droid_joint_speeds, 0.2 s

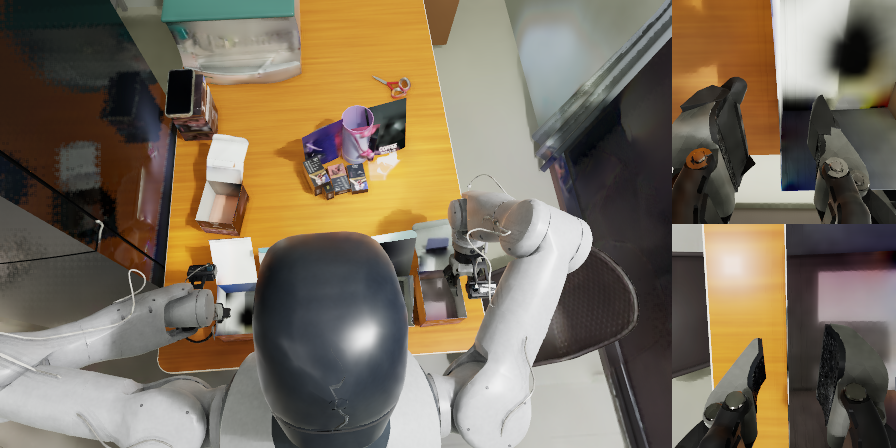R joints 34 -65 -86 -88 -116 -5 -61, 273 -353 92, -55 -1 -83, -2 100 0, 33. L joints -24 -13 55 -134 -18 49 -28, 242 295 92, 14 1 -99, 1 -100 -1, 34. Camera 11 -15 1242, 38 -1 -93, -5 -100 -1

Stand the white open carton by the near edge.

[0.70, 0.05, -0.14, -0.44, -0.05, -0.06, -0.08, 0.64, -0.79, 0.19, 0.03, 0.13, 0.43, -0.27, -1.18, 0.72]
